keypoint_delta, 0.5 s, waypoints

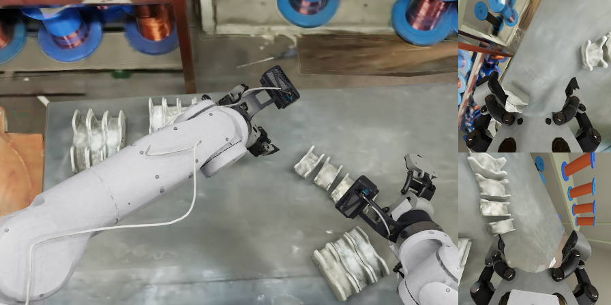R 294 985 295, -6 58 81, 50 -69 52, 121. L 50 1009 418, 32 83 46, 57 22 -79, 120. Camera 1081, 0 94 33, 100 0 0

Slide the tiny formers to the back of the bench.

R531499493505501499511504497 L529505498505500498502496506
